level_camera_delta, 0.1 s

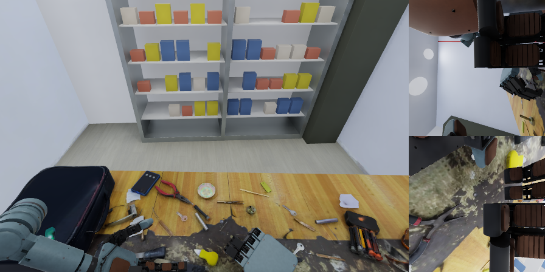R 101 628 223, -5 96 26, 40 26 -88, 32, tips -74 -76 106, -77 -117 114, -54 -129 112, -14 -81 61, 5 -92 52. L -103 477 199, 76 -61 23, 65 66 -39, 146, tips -82 47 121, -118 210 87, -92 222 82, -12 82 61, 8 92 53. Base. Camera 664, 0 61 79, 100 0 0

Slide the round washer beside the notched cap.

R493496523493496497497t500499499i502505498m502504498r500500500l500500500 L500500500500500500501t501500500m500500500r500500500l500500500 B500500499
